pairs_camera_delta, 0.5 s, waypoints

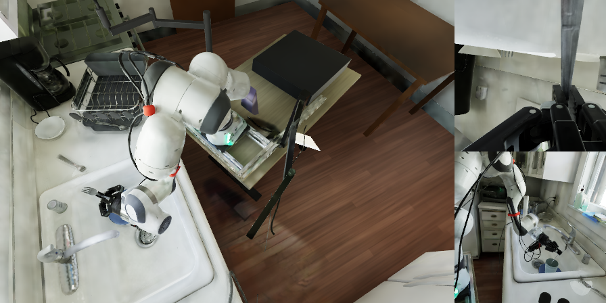R -514 177 870, -88 -22 41, -37 86 -34, 9. Camera 904, 0 -48 -87

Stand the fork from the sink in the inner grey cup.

position x=+12 y=+31 z=+56 rotation rx=-1.1 ry=+0.3 rz=+1.0 grip=-9
